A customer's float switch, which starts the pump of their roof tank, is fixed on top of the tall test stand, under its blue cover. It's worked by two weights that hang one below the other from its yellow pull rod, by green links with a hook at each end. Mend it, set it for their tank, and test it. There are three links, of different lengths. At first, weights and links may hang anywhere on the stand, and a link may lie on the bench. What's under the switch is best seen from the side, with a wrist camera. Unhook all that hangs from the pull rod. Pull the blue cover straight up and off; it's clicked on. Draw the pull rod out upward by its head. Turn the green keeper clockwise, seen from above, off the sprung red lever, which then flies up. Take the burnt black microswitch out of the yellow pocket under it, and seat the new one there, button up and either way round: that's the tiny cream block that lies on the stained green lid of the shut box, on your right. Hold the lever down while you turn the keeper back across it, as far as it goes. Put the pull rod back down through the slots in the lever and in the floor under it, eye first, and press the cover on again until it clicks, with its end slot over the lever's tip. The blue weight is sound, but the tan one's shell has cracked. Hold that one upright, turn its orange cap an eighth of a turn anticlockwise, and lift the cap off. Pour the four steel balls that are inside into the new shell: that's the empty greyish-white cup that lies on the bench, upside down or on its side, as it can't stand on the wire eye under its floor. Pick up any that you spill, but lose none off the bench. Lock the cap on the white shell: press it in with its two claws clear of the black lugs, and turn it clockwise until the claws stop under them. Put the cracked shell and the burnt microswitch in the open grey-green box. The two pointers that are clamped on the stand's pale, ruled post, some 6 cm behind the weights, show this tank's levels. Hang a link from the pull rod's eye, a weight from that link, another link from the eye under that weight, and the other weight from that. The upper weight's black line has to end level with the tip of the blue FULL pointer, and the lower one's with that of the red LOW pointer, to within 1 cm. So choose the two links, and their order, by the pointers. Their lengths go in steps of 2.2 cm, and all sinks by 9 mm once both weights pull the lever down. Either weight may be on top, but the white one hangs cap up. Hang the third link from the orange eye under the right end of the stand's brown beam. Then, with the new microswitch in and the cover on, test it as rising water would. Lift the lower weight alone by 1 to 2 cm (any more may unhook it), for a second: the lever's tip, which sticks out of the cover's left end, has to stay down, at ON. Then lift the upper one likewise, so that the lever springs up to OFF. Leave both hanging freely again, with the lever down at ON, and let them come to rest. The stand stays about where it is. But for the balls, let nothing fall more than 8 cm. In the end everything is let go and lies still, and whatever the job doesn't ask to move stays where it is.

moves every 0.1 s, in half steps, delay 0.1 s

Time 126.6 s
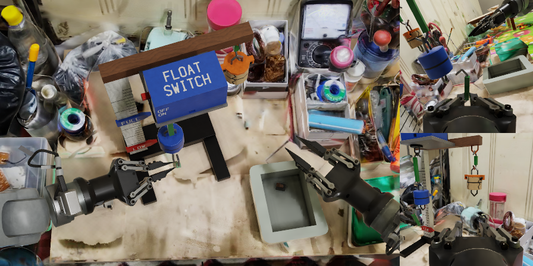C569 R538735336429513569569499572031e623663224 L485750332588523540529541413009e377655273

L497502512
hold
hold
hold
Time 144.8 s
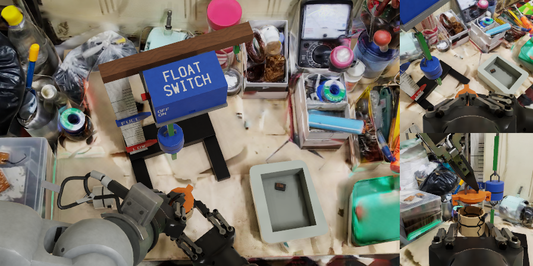C569 R485741309439525575578501563046e608686215 L489723308532581549583501444004e379635282

hold
R518500495
R538500490
R559502485
R569500481
R547502488
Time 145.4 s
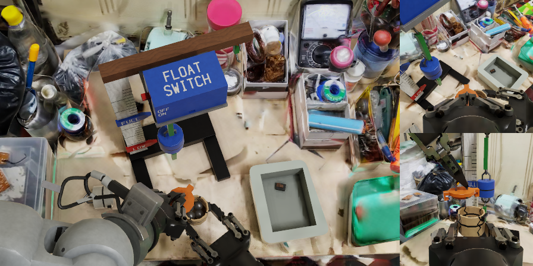C569 R495741306440525576578502562046e612680214 L489723308532581549583501444004e379636282

R545502488 L506528504500508498497
R557498485 L512558507500518498497
R549502484e525460487 L500558502498514502497
R520502493e509484488 L500556504498514502497
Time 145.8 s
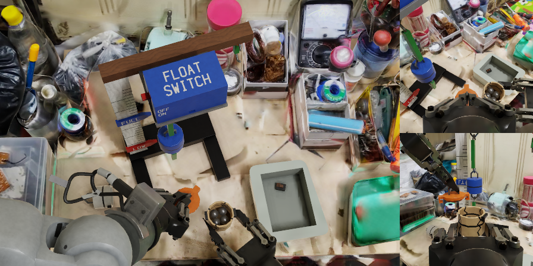C569 R503741304440525576578501562046e617673213 L491729309537580547578500438004e379637282

R502496500 L510566506498520502497
R498496500 L506580506498522502497e504536496
L502552506500514502497e498532492
L498554504498512502497
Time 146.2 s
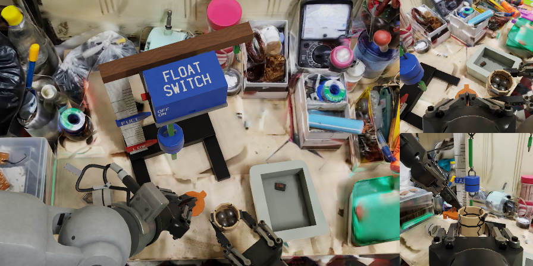C569 R505741304440526576578501562046e618671212 L493743310542581541569500427004e380641282

L514560507500520498497
L506578506498520502497
L500554506498512502497
L504552508500514500497e510526500
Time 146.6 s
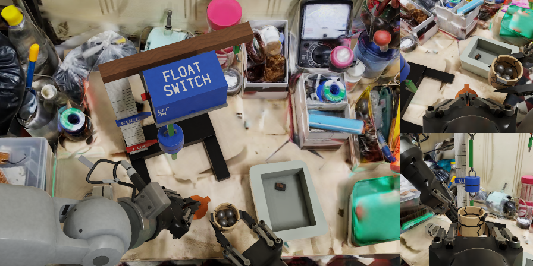C569 R505741304440525576578501562046e618671212 L495753312548581534559500419004e383645283

L510566504500520500497e516532503
L508578506498520502497
L502550508500512502497
L498548506500510502497
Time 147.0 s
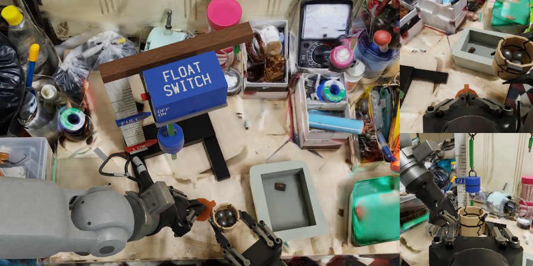C569 R505741304439525575578501562046e618671212 L498765313552581528548500412004e387650285

L506550500500514500497
L502552502500512500497
L500542504500510500497e512524499
L498534502498508502497e508522496
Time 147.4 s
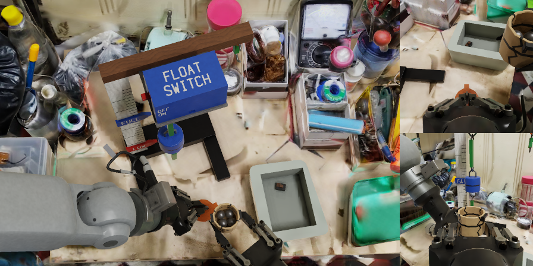C569 R505741304439525575578501562046e618671212 L499774313555580523539500408004e391653286

L500518500
L500514502
L500518496
L500518496
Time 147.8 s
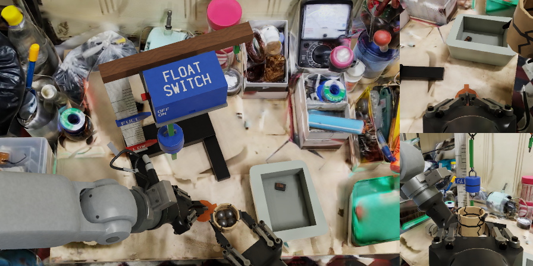C569 R505741304439525575578501562046e618671212 L499777314555581522538499408004e392656286

L500514496
L498514496
L498516494
L498516494
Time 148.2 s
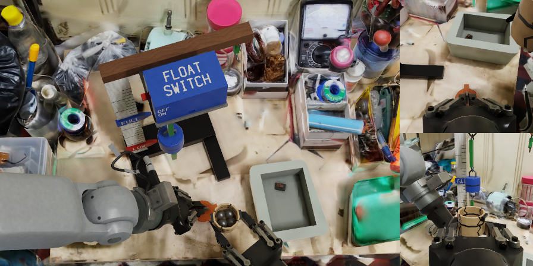C569 R505741304439525575578501562046e618671212 L500779314555581522538500408004e393657286

L498512494
L498508494
L498506494
L500504492
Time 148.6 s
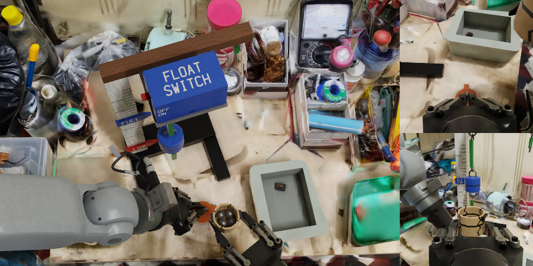C569 R505741304439525575578501562046e618671212 L499781314555581522538500408004e394658286

L500504492
L500504494
L498502494
L498502494
L498502494
L498504494
L498504494
L500502496
L500502496
L498502496
L498502496
L500502496
L500502496
L498502496
L498502496
L500502496
L500502496
L498502496500500500520
L498502496500500500520
L500502496500500500516
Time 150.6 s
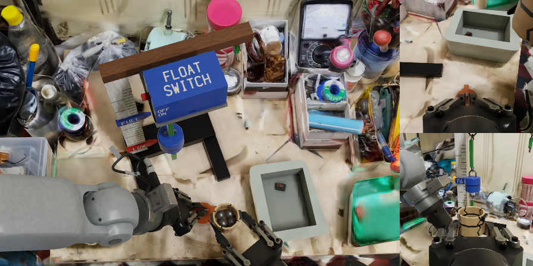C569 R505741304439525575578501562046e618671212 L500781314555581522538499408013e394658286

L498502496
L498502496
L498502496
hold
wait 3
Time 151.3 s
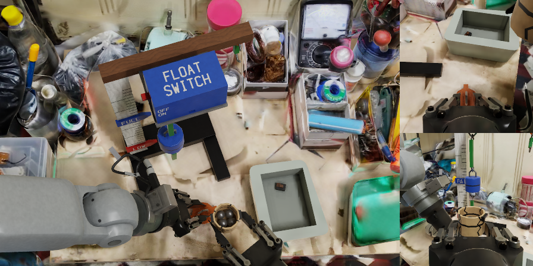C569 R505741304439525575578501562046e618671212 L499781314555581522538499408022e393657285

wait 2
L486480495
L472460491
L462462496500504504500
L458472498500506506500
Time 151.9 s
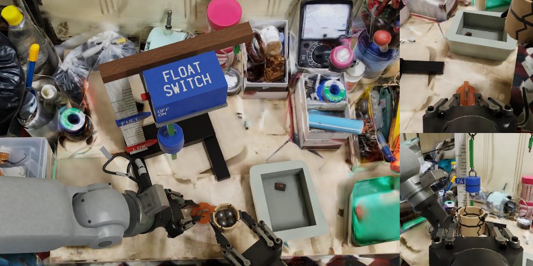C569 R505741304439525575578501562046e618671212 L494776312554581522537500407022e388654284

L444486505500508510510e467474484
L432494509497508512510e467476482
L449494512498506508507
L449494516500506510509
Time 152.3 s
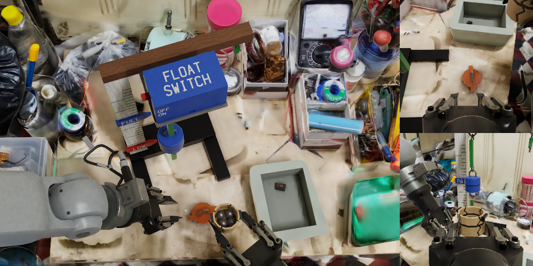C569 R505741304439525575578501562046e618671212 L483773314550585518532501405032e382648282

L435498511497508514508
L431496515499508514506
L431496517499508514510
L427498515497510514509e481478487
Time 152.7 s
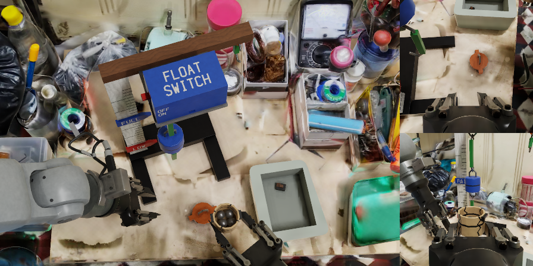C569 R505741304439525575578501562046e618671212 L470773315543589513526502403042e379642281

L431498519499508512506e483482487
L433496519499506512509
L433496517497508514508
L433496517497508514505
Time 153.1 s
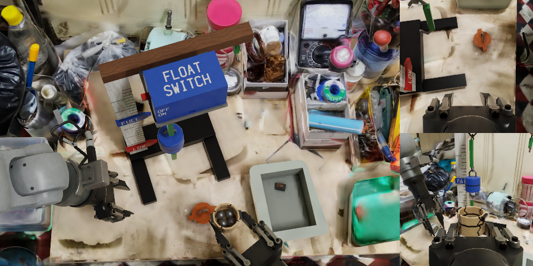C569 R505741304439525575578501562046e618671212 L458773317537593510520503402052e377638280

L457498512500504508500
L466498508500502506509
L466498506500504506509
L465496512500504506506
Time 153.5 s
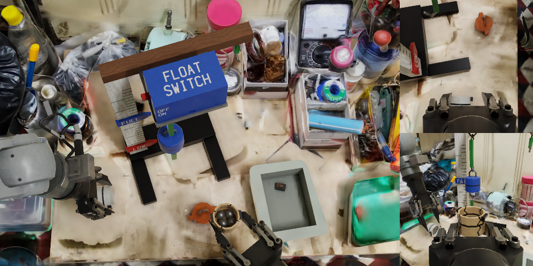C569 R505741304439525575578501562046e618671212 L448772319531595508515503401062e376634279

L474498509500502506500
L480498507
L482498505500502504500
L484498503
